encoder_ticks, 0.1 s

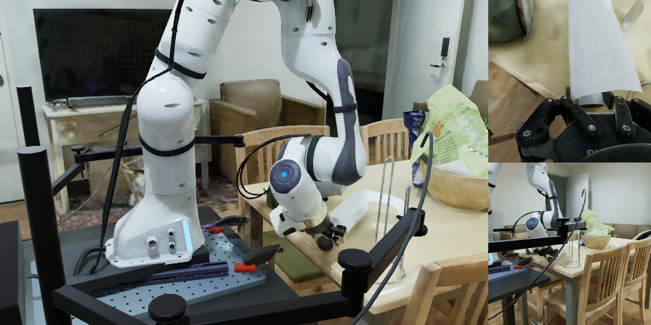R joints -18 25 -5 -153 125 135 3, 388 -67 28, 61 34 -72, 49 -87 0, 59. Camera -256 -889 571, 42 85 -31, 90 -44 0
1844,2331,1988,305,3468,3589,2086,59

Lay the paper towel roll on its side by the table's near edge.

1850,2288,1995,281,3459,3605,2104,88
